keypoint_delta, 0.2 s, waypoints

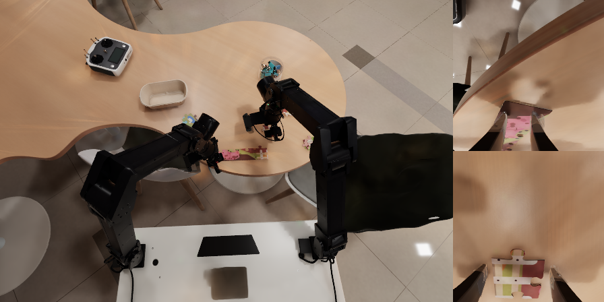R 154 792 428, 0 100 1, -13 0 99, 58. L -40 789 314, 32 94 12, -37 1 93, 23. Camera 805, -1 92 39, 100 1 0

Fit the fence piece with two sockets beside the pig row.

R500501500497499518502499481 L500500500502500496498500504
